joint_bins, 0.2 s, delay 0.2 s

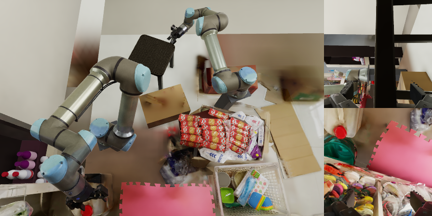R joints 45 -126 110 -94 -70 -40, 377 -530 423, 47 3 -88, 0 100 3, 87. L joints -97 -8 44 -36 -34 91, -620 190 -99, 46 -89 0, 1 0 -100, 88. Camera 378 -236 1337, -31 11 -94, 35 94 0

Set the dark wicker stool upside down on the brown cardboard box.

128 128 128 128 128 128 255 129 127 130 127 129 128 255
